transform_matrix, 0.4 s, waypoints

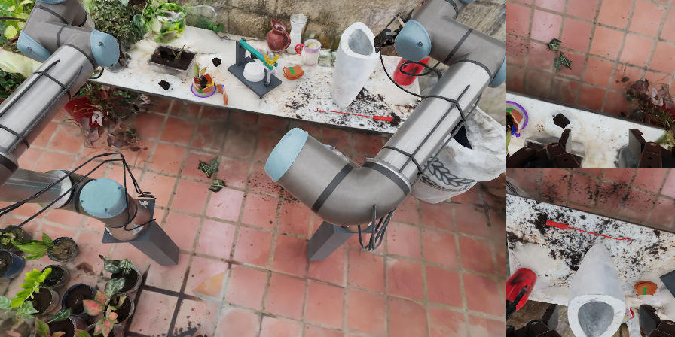R 370 -475 391, 49 -4 -87, 0 100 -4, 88. L 445 428 296, 33 0 -94, -1 100 0, 65. Camera -355 -7 947, 49 -4 -87, -4 -100 2
right matrix: -0.871 -0.003 0.491 0.370 -0.024 0.999 -0.036 -0.475 -0.490 -0.043 -0.871 0.391; gripper: 0.088
left matrix: -0.944 -0.014 0.329 0.445 -0.014 1.000 0.003 0.428 -0.329 -0.002 -0.944 0.296; gripper: 0.065

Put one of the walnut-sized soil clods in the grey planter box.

left matrix: -0.992 -0.001 0.128 0.537 -0.001 1.000 0.003 0.367 -0.128 0.003 -0.992 0.185; gripper: 0.066
